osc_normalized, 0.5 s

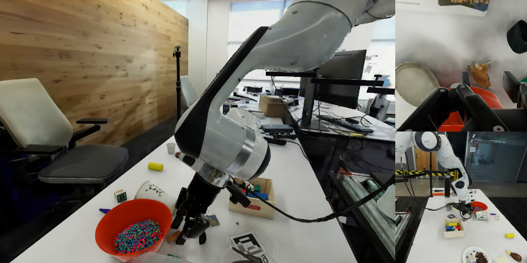R 596 238 24, 39 29 -87, -62 78 -2, 47. Camera 441 585 430, 28 -90 -33, -95 -30 1

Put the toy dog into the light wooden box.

[0.001, -0.001, -0.007, 0.001, 0.008, 0.003, 0.02]
